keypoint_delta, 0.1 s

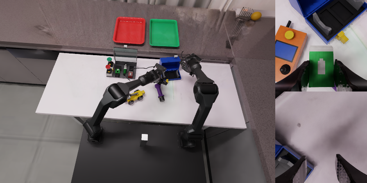R 400 889 629, 29 91 30, 70 1 -71, 40. L 170 891 559, 31 83 46, 83 0 -56, 34. Camera 995, 2 89 46, 100 -2 0

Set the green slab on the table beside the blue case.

R500500500497500503503500497 L534500483482499509540500474
